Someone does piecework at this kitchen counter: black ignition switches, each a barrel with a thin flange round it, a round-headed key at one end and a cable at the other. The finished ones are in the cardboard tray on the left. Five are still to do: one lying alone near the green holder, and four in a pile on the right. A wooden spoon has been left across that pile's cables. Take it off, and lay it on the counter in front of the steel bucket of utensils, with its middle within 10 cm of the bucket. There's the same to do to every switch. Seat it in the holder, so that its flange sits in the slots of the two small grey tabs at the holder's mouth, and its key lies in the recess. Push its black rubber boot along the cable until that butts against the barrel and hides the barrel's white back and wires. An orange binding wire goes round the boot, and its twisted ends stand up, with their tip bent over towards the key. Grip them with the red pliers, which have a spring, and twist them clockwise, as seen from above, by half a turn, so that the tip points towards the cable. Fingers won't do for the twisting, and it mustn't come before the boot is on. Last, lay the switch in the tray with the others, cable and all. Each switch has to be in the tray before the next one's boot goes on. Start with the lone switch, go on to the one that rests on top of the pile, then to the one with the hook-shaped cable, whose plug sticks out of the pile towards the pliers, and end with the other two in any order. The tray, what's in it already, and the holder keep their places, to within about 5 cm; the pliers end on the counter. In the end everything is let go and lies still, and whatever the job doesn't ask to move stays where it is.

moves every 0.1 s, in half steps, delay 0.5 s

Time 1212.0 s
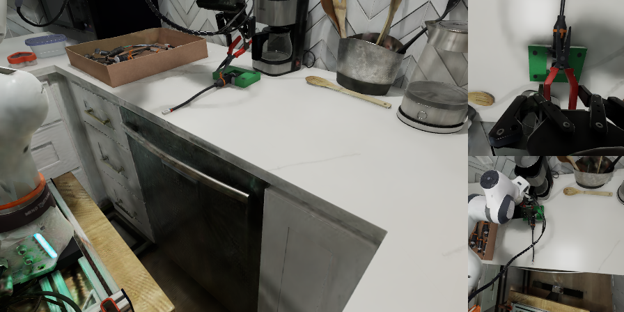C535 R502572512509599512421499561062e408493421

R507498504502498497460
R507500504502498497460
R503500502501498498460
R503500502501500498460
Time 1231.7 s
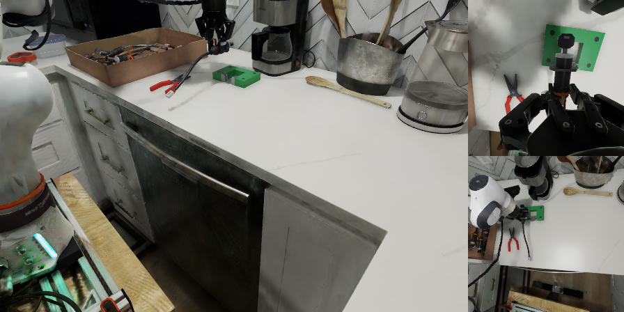C535 R483570502501600498586498449031e386509435

R402468507497440505490
R405468506497440505490e460450457
R407470507499438506490e465448457
R406470511499438506490
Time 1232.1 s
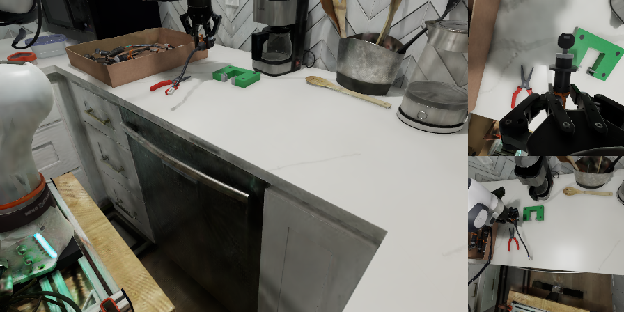C535 R471568509502600498597498474031e380508433

R405472513501438507490
R406474516499438506490
R408476517500438504490
R410476518500438504490
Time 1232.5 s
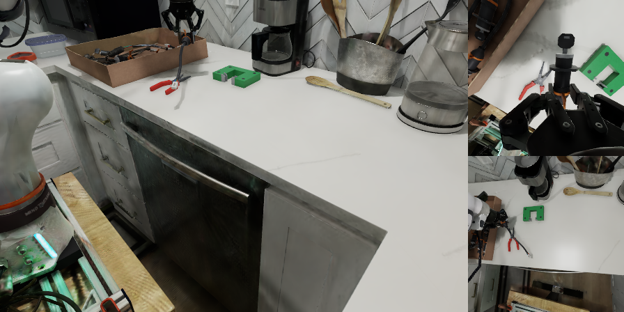C535 R457565514503600496600497503031e374506431

R414476518500438504490e488458464
R417476520498436503490e493458464
R422476520501436503490
R425476519501436503490
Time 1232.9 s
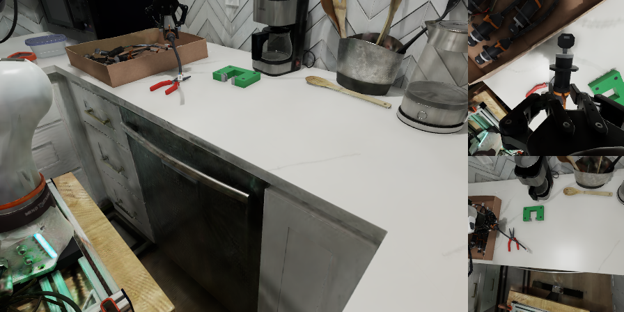C535 R444563519503600497595498531031e369503427

R430480518502438501490
R433484517502438501490
R436486516503438499490
R438488516503436499490
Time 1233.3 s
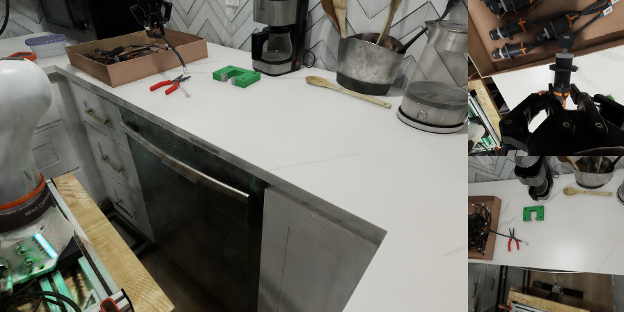C535 R431563525505600498582497558031e366501425

R440490517503436499490
R440490517503436499490
R440490517503438499490
R441488515503438499490e508466474
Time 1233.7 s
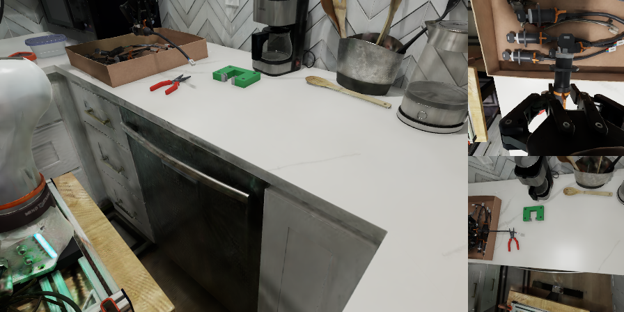C535 R421562531506600502562495579031e364500423

R441488515503438499490e511466476
R440488517503436502490
R440488517503436502490
R440488517503436502490
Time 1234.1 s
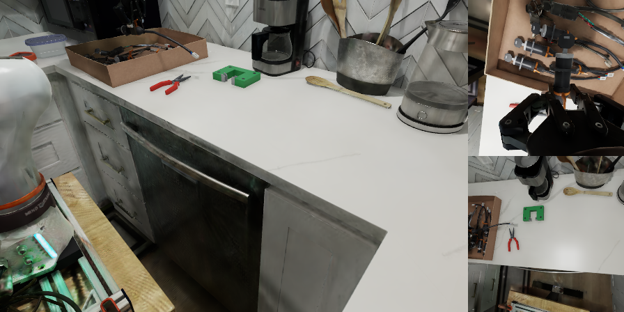C535 R412563537506600507536491593031e362499422

R443488516503436502490
R444490519503436502490
R445490520503436502490
R446490522503436502490
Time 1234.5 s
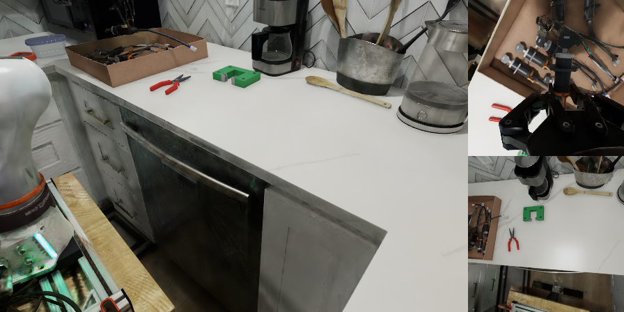C535 R403563543504599512508488599031e362498421

R446490522503436502490
R443490523505436503490
R442490525504436505490
R440492526504436505490
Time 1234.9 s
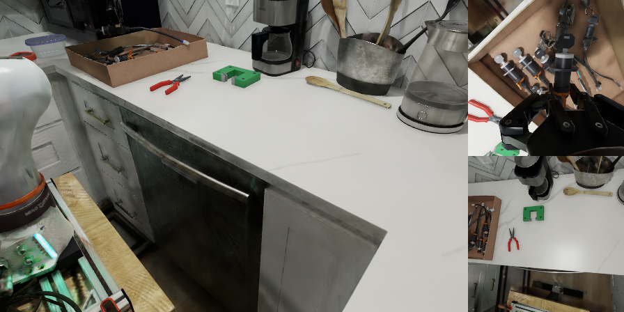C535 R393564548499599516475485596031e363498421

R442498529505438507490e535508520
R443504532503438506490e537518528
R460530535502446505490
R479552537501456503490
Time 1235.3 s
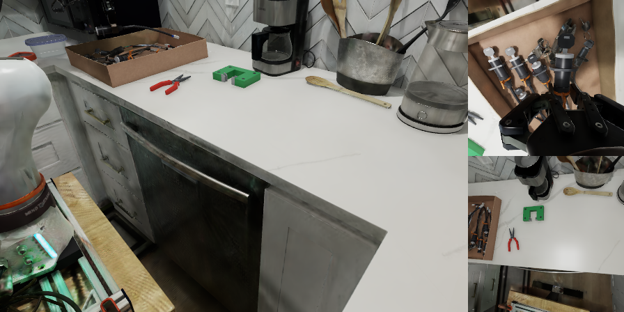C535 R384564553494598517449482584031e365499423

R492566535500464500490
R499576530499474497490
R503574523499482497490
R504564518500488496490
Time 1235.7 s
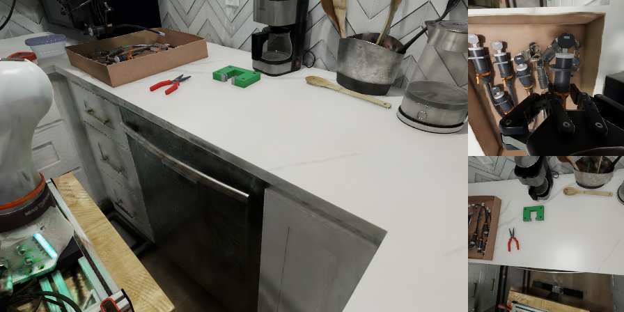C535 R377565558486597518431477569031e369502427

R503550515500490496490
R500538512500492496490
R498528508501492498490
R495524504501492498490
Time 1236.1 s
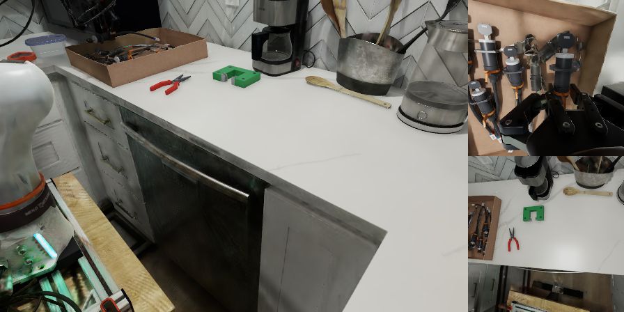C535 R377576563482597516424476560031e372508432

R496522500501492498490
R496520500501492498490
R495522497499492497490
R496522495499492497490
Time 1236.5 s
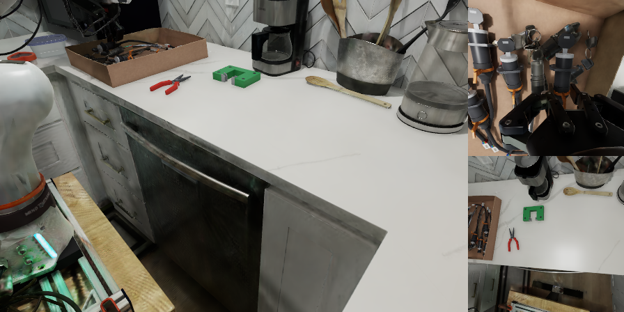C535 R378583565483597516423477560031e373512434

R496520495499492497490
R496514495501492498490
R496508495501492498490
R497504494501492498490
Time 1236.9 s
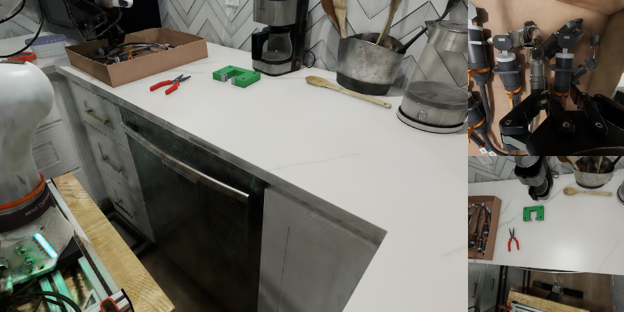C535 R378586565483597516423477560031e373514435

R497504494500492500490
R496504491498492499490
R498504492498494499490
R498504492
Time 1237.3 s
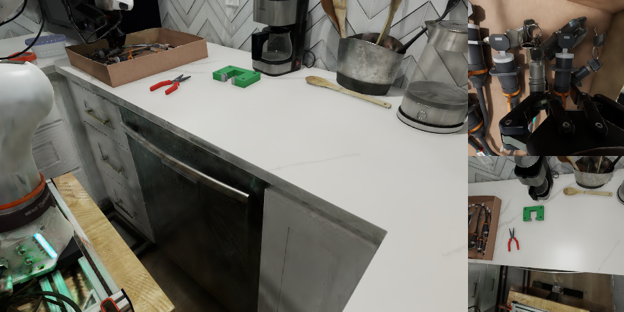C535 R378588566483597516423477560031e373515435

R498504492
R498504492
R498504492
R498504492
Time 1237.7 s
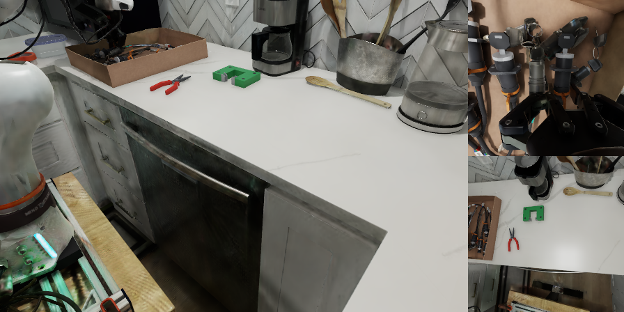C535 R378588566483597516422477558031e373515435

R499502493
R499502493
R501502494
R501502494
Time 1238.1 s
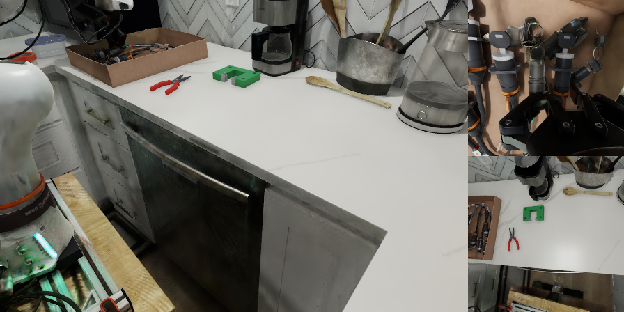C535 R378588566483597516421477557031e373515435

R501502494
R501502494
R501502494
R501502494
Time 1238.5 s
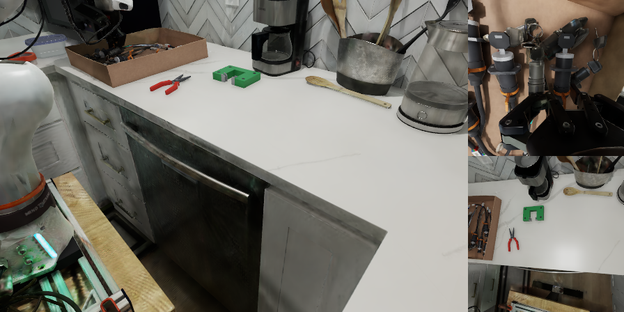C535 R377588566483597516421477557031e372515435

R503502495
R505502496
R504500498
R504500498
R504500498
R502500501
R501500503
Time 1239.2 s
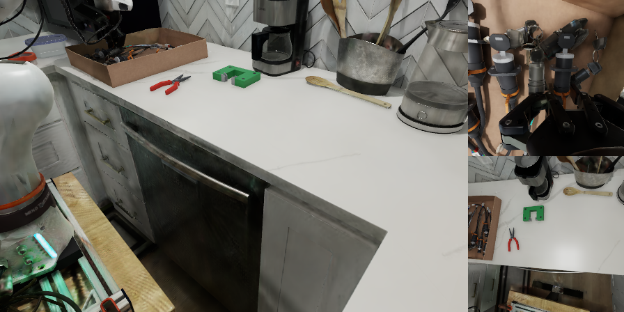C535 R377588565483597516421477557031e372514435

R501500503501500498514
R500498504501500498510
R500498504501500498510
R504500505
R511478501
R514454499
R520416493
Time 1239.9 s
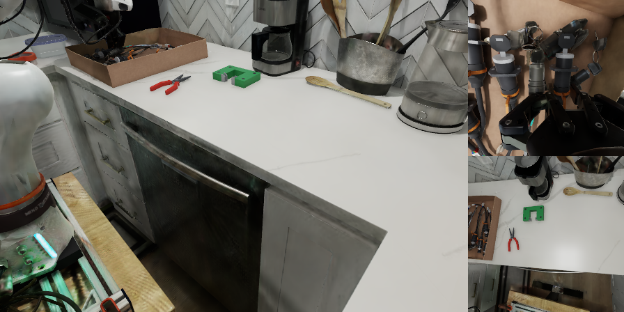C535 R376588565483597515421477557040e372514435

R524378490
R538364473501502498500
R552362461
R561398449499502497540
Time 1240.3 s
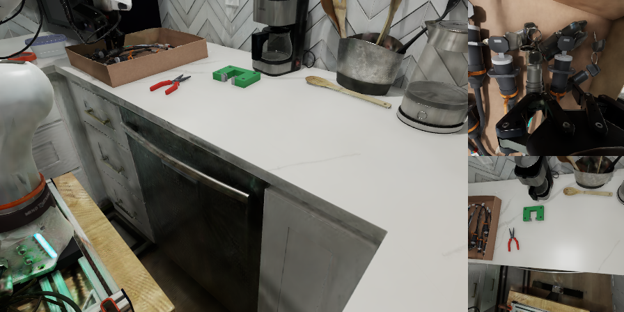C535 R377586564483598515421478557042e373512434

R563436441498502496540
R559466439498500496539
R558480438498500495530e506438453
R559484437498498495521e510438450
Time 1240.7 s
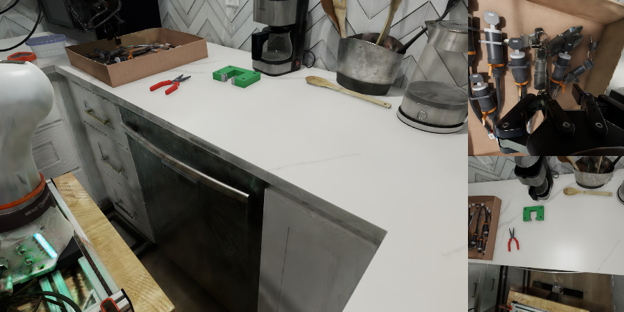C535 R384570559485598513421480557043e374506431

R558480443500498496512
R557476445502498497500
R559476448505498496500
R563476450506498494500
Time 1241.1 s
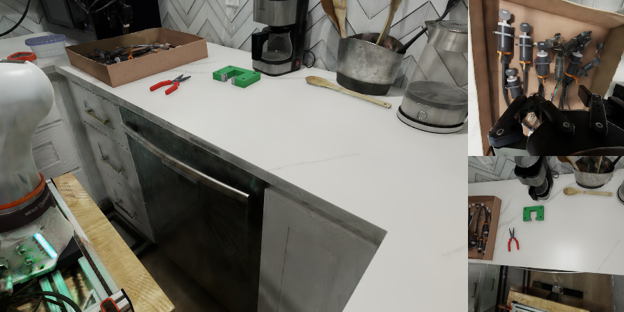C535 R394566550487599509421484559072e375499426

R563476450506500494500
R564474451506500494500
R565474454506500494500
R567472455506498494500
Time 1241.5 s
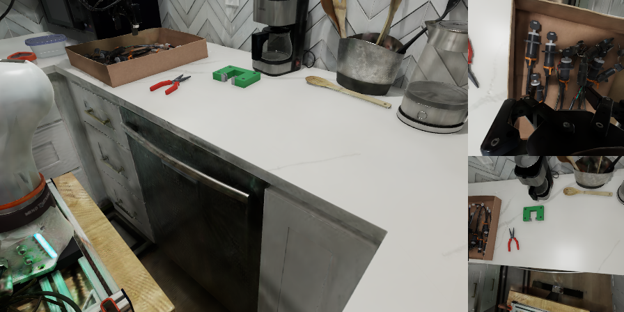C535 R404566539490599504420490559084e376492420

R567472455506498494500e532458451
R564472460507498492500e534460452
R544470479507500495500
R537470487509500496500
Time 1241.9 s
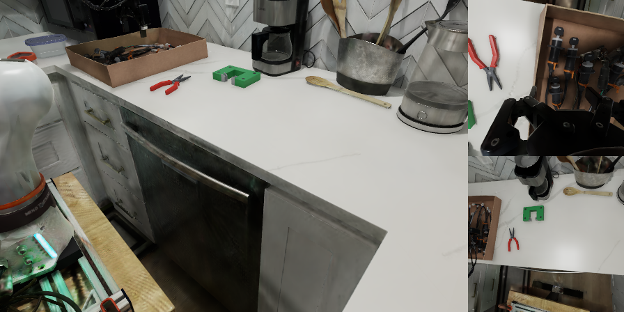C535 R416566527493600500420494560084e379485414

R535470495510500494500
R539472497510500494500
R537470500510500494500
R532470504512500495500
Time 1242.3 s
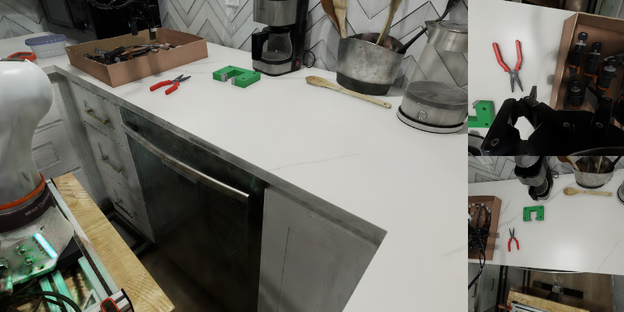C535 R424566518496600497420498560084e381481410

R525470512512500495500
R522470515512498495500
R522468517512498495500
R524468518513500493500
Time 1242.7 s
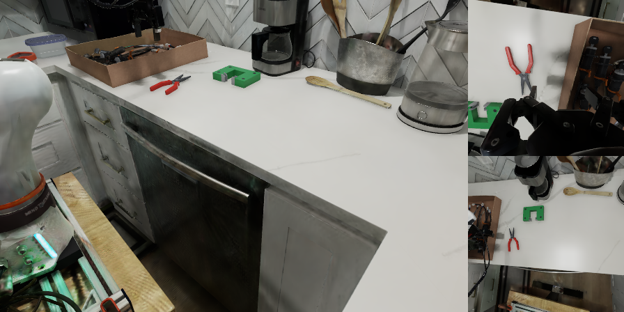C535 R428566513496600495420500560084e383479407

R527468517513500493500
R525468516512500495500
R520468521512500495500
R518468524512500495500
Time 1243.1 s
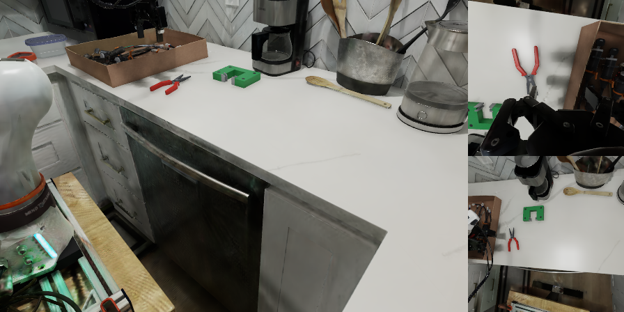C535 R431566511497600495419500559084e384478405

R515468527512500495500
R514468528512500495500
R513468530512500495500
R513468530512500495500
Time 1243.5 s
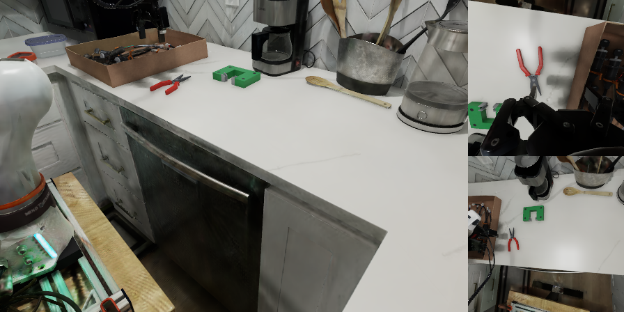C535 R433566509497600494419501559084e385477404

R511470525510500494500
R508478518506500497500
R505486512
R503496506
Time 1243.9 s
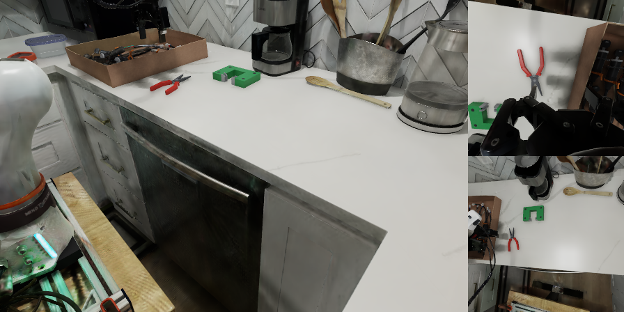C535 R433565509497600495419501559084e385477403

R502500504
R502504501
R502504501
R502504501
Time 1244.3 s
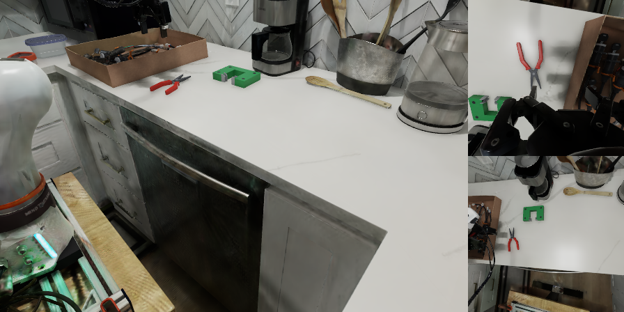C535 R434562512499600500419499559084e386476403

R502504501
R502504501
R502504501
R502504501
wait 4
R496498502
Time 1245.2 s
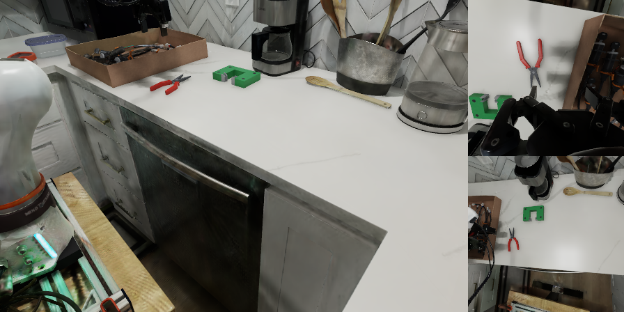C535 R434562512499600500419500559084e386476403

hold
hold
hold
hold
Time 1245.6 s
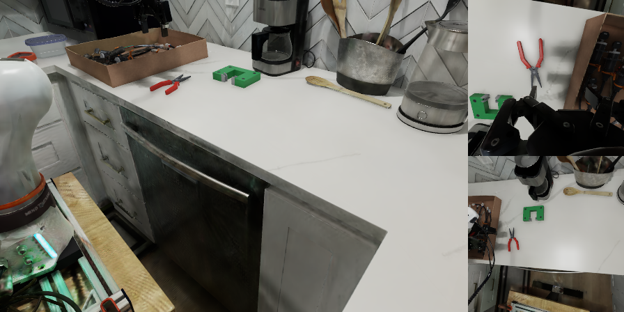C535 R434562512500600500419500559084e386477403

hold
hold
hold
hold
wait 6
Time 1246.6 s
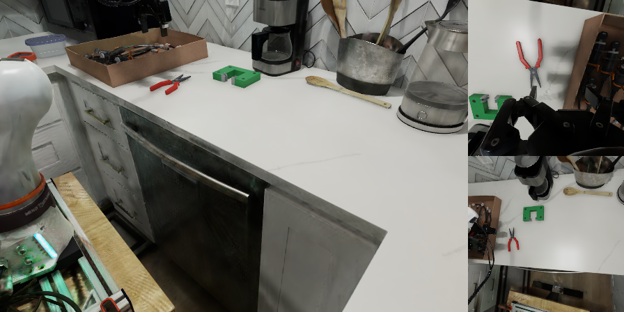C535 R434562512499600499419500559084e386477403

done
